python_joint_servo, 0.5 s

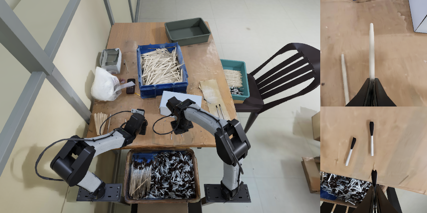R joints 36 112 85 -64 0 17, 293 -97 78, -1 -1 -100, 32 -95 1, 4. L joints -35 92 42 2 -17 -18, 350 128 71, 69 -12 -71, -17 -99 0, 6. Camera -98 -2 952, 54 2 -84, 1 -100 -2
right.servo_j([0.626, 1.951, 1.492, -1.120, 0.002, 0.305])
right.gripper.move(0.004)
left.servo_j([-0.604, 1.608, 0.741, 0.028, -0.297, -0.318])
left.gripper.move(0.006)

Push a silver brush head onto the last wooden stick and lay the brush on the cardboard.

right.servo_j([0.642, 2.033, 1.694, -1.209, 0.000, 0.764])
right.gripper.move(0.000)
left.servo_j([-0.630, 1.467, 0.675, 0.025, -0.148, -0.140])
left.gripper.move(0.000)
